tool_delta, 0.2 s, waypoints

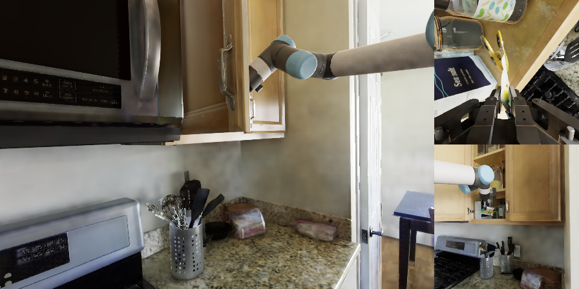R 21 -107 773, -75 65 10, 64 76 -9, 11. Camera 497, 0 4 100, 100 3 0

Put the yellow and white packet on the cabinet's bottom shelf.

R494472543501498498489
